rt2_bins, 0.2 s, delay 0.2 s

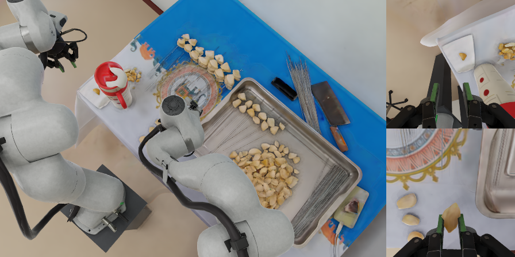R 341 247 60, -3 3 -100, -4 -100 -3, 25. L 269 690 197, -8 -16 -98, 89 -46 0, 41. Camera 133 -17 1363, 20 17 -97, 64 -77 0

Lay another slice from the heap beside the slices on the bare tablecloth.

0 128 133 122 128 128 128 187 128 128 128 128 128 128 140
